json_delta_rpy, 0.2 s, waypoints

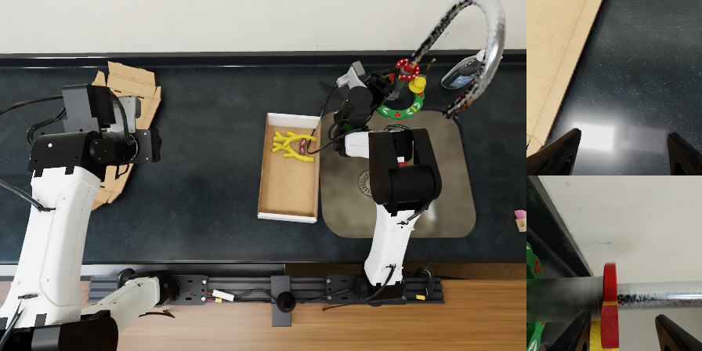R 540 -339 116, 67 -74 0, -1 0 100, 43. L 326 272 192, 42 0 -91, 0 -100 0, 61. Camera 90 1 780, 26 1 -96, 0 -100 -1

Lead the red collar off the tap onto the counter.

{"right": {"position": {"x": 6.7, "y": -9.8, "z": -3.9}, "rotation": {"roll": -0.2, "pitch": 1.0, "yaw": 1.0}, "grip": 0.44}, "left": {"position": {"x": 0.0, "y": 0.2, "z": 0.1}, "grip": 0.63}}
